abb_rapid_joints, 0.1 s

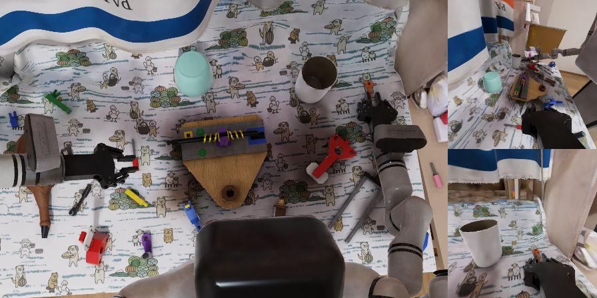R joints -16 128 -83 -72 -71 -16 73, 403 -352 23, 91 -8 -42, -8 -100 0, 19. L joints -4 -76 95 78 67 83 264, 258 211 149, 10 -79 -61, -96 -23 13, 20. Camera 109 28 964, 20 -1 -98, -7 -100 0
T_ROB_R: MoveAbsJ [-16.4,127.5,-83.1,-72.4,-71.2,-16.3,73.5], vmax, fine, tool0;
T_ROB_R: g_MoveTo 18.6;
T_ROB_L: MoveAbsJ [-3.9,-75.9,95.2,78.4,66.8,83.1,263.8], vmax, fine, tool0;
T_ROB_L: g_MoveTo 19.7;

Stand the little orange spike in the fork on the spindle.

T_ROB_R: MoveAbsJ [-15.1,127.7,-81.9,-71.0,-70.7,-16.7,72.4], vmax, fine, tool0;
T_ROB_R: g_MoveTo 18.4;
T_ROB_L: g_MoveTo 19.2;
